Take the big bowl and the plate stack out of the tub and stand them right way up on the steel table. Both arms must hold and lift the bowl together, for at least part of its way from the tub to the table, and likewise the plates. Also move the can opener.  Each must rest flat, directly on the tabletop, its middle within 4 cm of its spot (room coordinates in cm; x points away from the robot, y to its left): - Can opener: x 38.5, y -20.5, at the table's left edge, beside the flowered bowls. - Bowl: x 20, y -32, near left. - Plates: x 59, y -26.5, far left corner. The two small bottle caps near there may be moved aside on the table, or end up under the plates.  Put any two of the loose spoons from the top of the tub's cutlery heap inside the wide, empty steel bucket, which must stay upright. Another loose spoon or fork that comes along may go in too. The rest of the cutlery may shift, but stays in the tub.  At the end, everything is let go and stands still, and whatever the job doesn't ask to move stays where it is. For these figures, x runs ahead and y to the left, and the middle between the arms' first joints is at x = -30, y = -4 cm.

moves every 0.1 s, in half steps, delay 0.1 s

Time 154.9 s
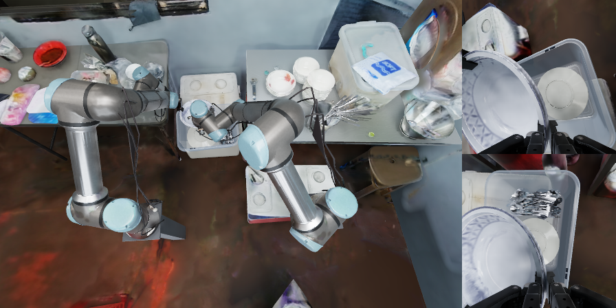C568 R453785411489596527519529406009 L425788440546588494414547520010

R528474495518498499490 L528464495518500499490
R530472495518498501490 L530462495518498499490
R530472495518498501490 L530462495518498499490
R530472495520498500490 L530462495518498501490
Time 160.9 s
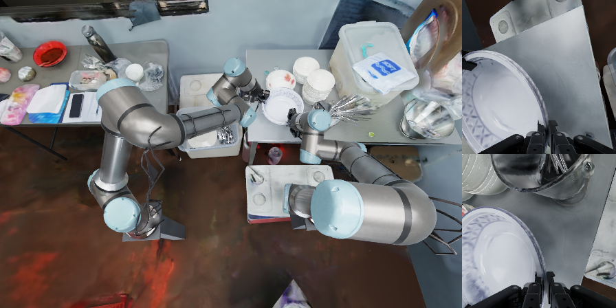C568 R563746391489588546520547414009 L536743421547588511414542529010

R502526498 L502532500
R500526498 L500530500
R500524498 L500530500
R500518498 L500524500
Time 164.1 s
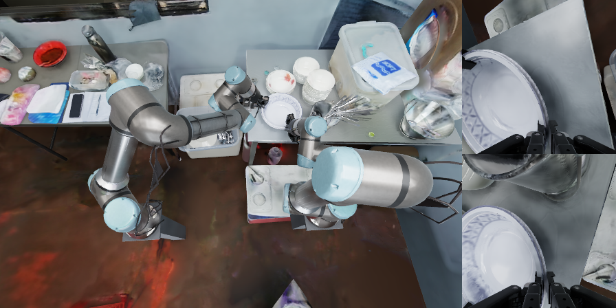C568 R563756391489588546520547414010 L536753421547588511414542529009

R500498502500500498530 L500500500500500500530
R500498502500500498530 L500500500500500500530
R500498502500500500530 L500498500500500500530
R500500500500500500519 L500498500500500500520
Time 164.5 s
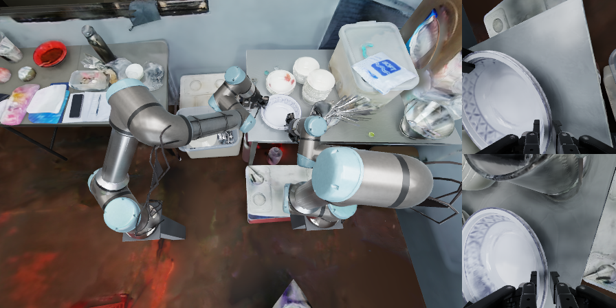C568 R563755391490588546520547414035 L536754421547588511414542529035

L500498500500500500505
hold
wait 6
R501488492 L491480497
R503474485 L483464495
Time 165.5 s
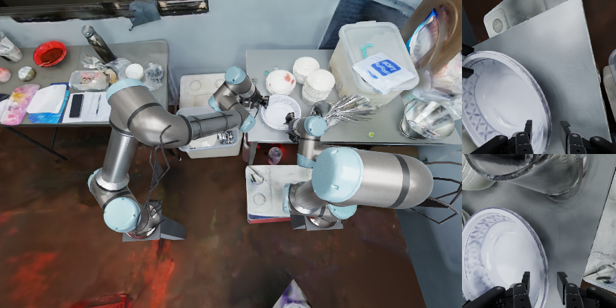C568 R563755391489588546520547414039 L536753421547588511414542529039

R505446471 L462430494500502500500
R507422460 L442402494501504504500
R496394452 L427390511500518514510
R485372448 L418384529502530524510
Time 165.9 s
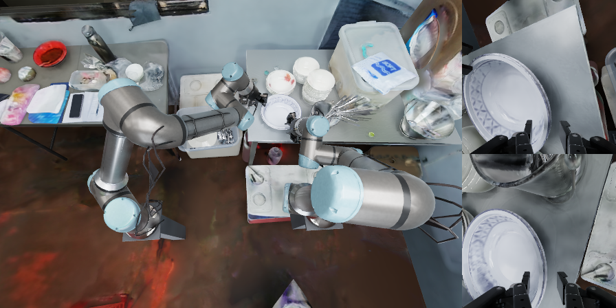C568 R564749387489588545520547414039 L531745420546588511414541531039

R474372454 L413388546502540532519
R466378459 L412392556503548538519
R462388466 L411396562503550540519
R460396470 L412398564503552542517
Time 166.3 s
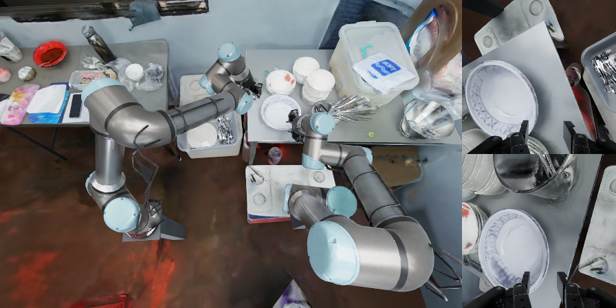C568 R561736383489588545520547414039 L523733425537593506415531543053

R461404474 L412398566503554542518
R461408476 L412402566504554544517
R470428481 L426422556502546536522
R477444486 L441440545501536528520
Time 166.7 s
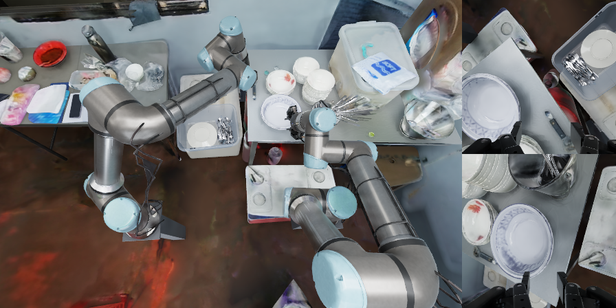C568 R556723379489588545520547414039 L511719434519598501424514564074

R484460491 L457458532501526520514
R489472494 L468470524501518516512
R491478495 L475478521500514512500
R493482495 L479484518500512510500
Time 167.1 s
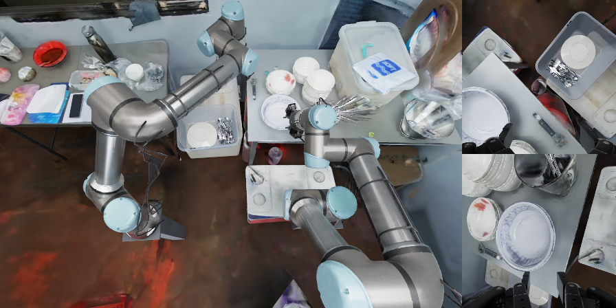C568 R555719378489588545520547414039 L506713437510599500430507572087

R495484497 L482486515500510510500
R495486497 L484488513499510508500
R495486497 L486490513501508508500
R496488499 L488492512501508506500
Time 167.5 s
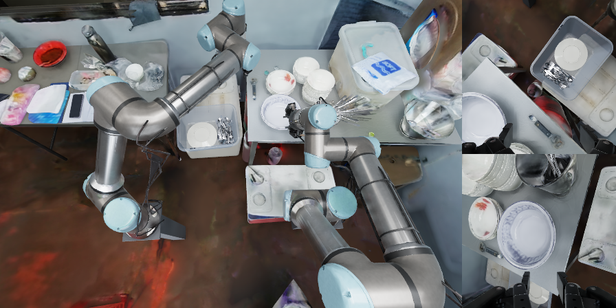C568 R554718378489588545520547414039 L504711439507600500433505575087

R491480495 L481484518502512510500
R489472494 L474476523500516514500
R489474494 L475480521500514512500
R493478495 L480486516500512510500
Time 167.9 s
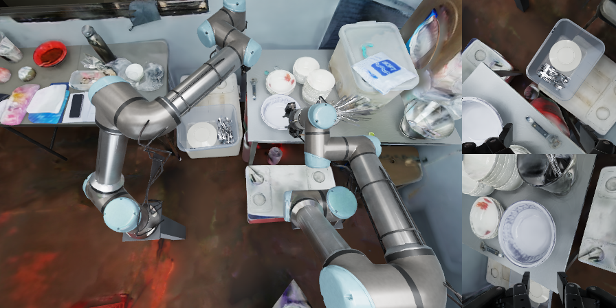C568 R553716377489588545520547414039 L502708441503600500437502578087

R495486497 L488494510499506506500
R498490498 L493500507
R498494500 L497502505
R498496500 L498504502
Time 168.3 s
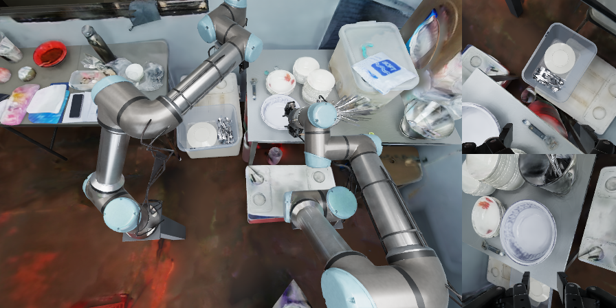C568 R552714377489588545520547414039 L500707442500600500439500580087

L498504502
L500504502
hold
hold
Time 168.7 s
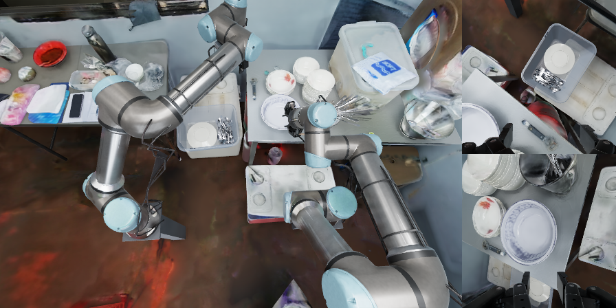C568 R552714377489588546520547414039 L500707442500600500439500580087

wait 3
R498500502
R492502512499496496500
R482506525497490492500
R467512542495482485500
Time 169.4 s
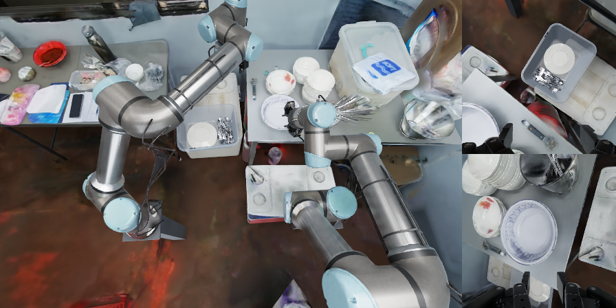C568 R552714378490588545521547414039 L500707442500600500439500579087

R448522560492474479500
R426536576491466473500
R402554588490458467500
R375576597489452463500
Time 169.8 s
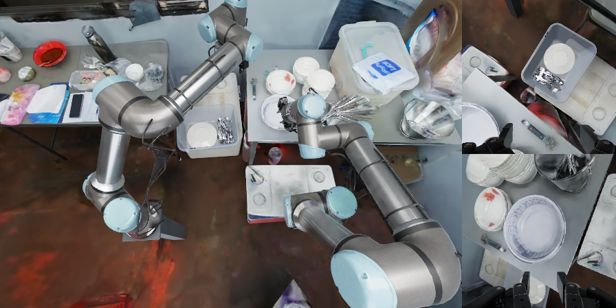C568 R547716384492590542532542415039 L500707442500600500439500579087

R349600598491448459500
R325626592492444457500
R305650579494442454500
R345624556496456466500
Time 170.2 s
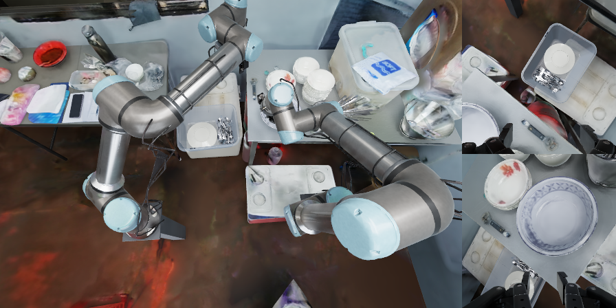C568 R527729397500593537558530425039 L500707442500600500439500579087

R336640539498454466500
R333654521500454465500
R322676505500452464500
R358642499501462469500
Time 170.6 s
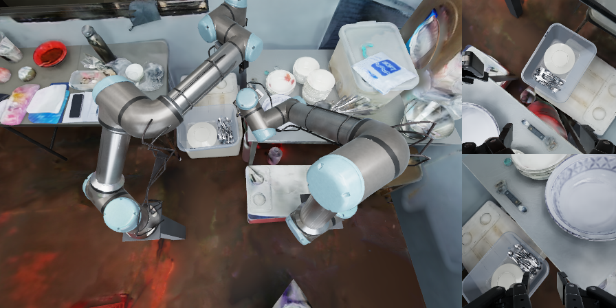C568 R507746402507593537575520437039 L500707442500600500439500579087

R361650486501462471500
R372648474503464473500
R378646467503466473500
R394634464504470477500
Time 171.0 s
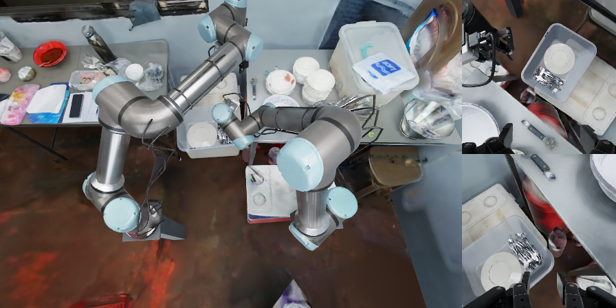C568 R490764400512591539586510450039 L500707442500600500439500579087

R420606469503476481500
R447570477502484487500
R469542487501490492500
R484522493499494496500
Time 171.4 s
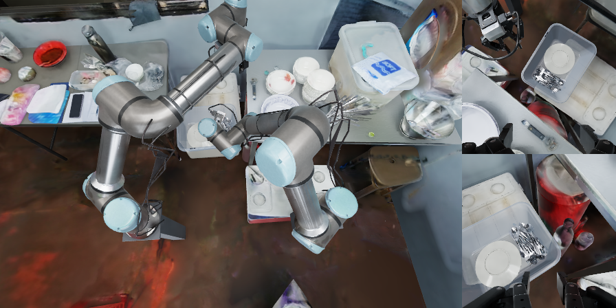C568 R481776397515590541591504459039 L500707442500600500439500579087

R493510497
R496504499
hold
hold
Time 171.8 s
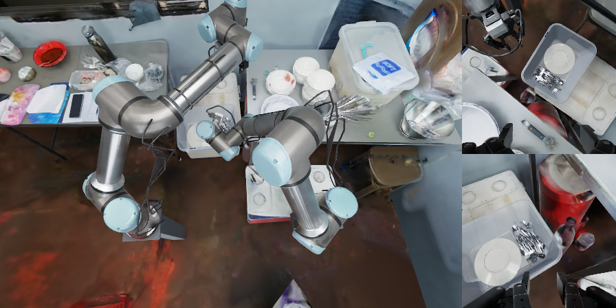C568 R480777396515590541591503460039 L500707442500600500439500579087

R491502506502498500500
R469506522506494499500
R435514548512488500500
R394524578522480498500
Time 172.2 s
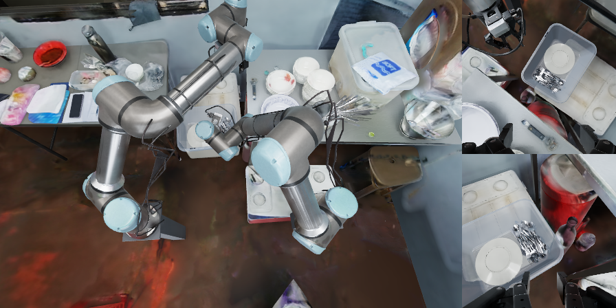C568 R478778398514589542592504461039 L500707442500600500439500579087

R353538601530472497500
R317554615538464495500
R290572620544460494500
R274588611550458493500
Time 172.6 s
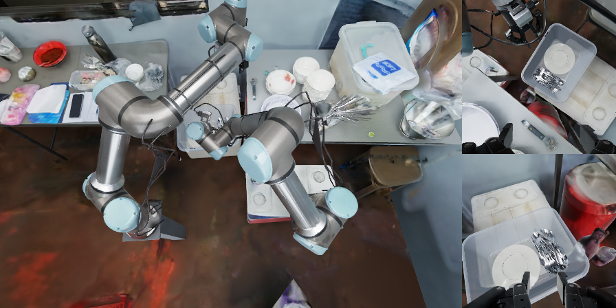C568 R460783410509583555596506474039 L500707442500600500439500579087

R325572581540468495500
R327584565542468495500
R333596545546468494500
R330612528549468491500
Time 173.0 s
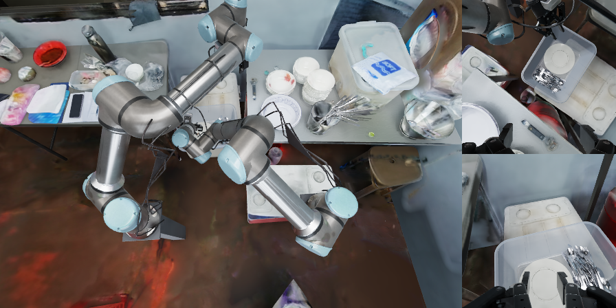C568 R436793421502572570599507490039 L500707442500600500439500579087

R339626506553468491500
R361632484551472491500
R390630462549476491500
R422622449546480494500
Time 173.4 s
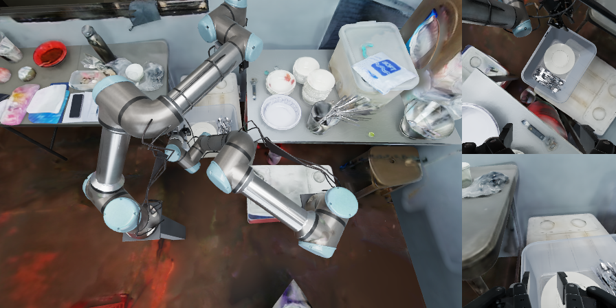C568 R417808422494555583600504505039 L500707442500600500439500579087

R450610444540486495500
R470590446532490496500
R484566456522494498500
R495542470514496498500
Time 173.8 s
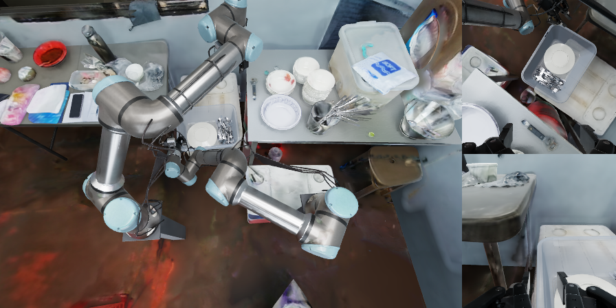C568 R411819416490543590599501511039 L500707442500600500439500579087

R499524482508498499500
R501512492
R501506496
hold
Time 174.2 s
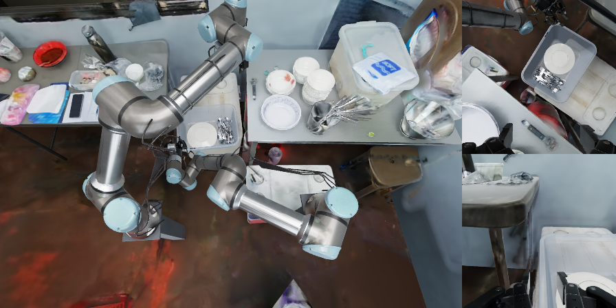C568 R410823413489539591599500512039 L500707442500600500439500579087

hold
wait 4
R501508504
R501516508
R501518508
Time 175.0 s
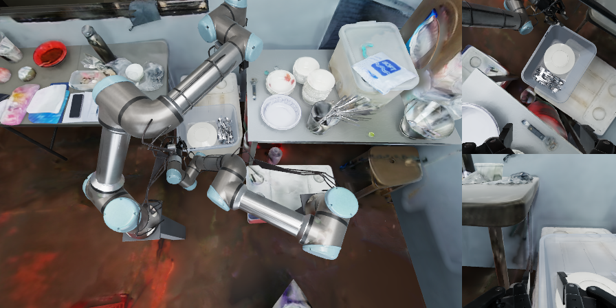C568 R410824413489538592599500512039 L500707442500600500439500579087

R502522510
R502524512
R502524512
R502524512
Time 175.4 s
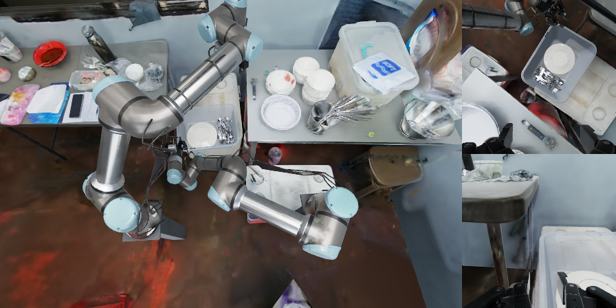C568 R410826414489538592599500512039 L500707442500600500439500579087

R502524512
R502522512
R502520510
R501516508
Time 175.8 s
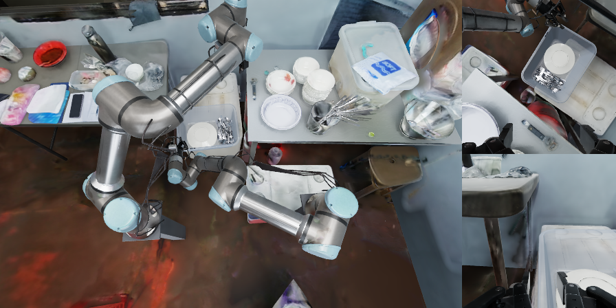C568 R410829415489538592599500512039 L500707442500600500439500579087

R501514508
R501514508
R501514508
R501514508
